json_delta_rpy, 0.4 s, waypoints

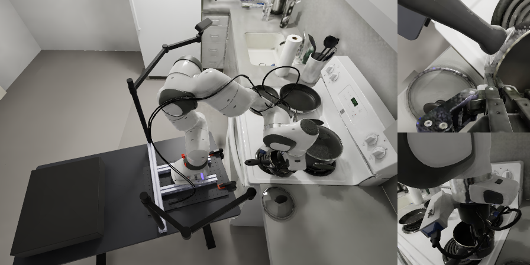R 341 -206 115, 0 4 -100, 86 51 2, 5. Camera -135 -554 1004, 15 58 -80, 97 -25 0

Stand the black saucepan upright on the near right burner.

{"arm": {"position": {"x": -2.8, "y": 57.3, "z": -14.3}, "rotation": {"roll": -0.1, "pitch": -1.7, "yaw": -2.1}, "grip": 0.00}}
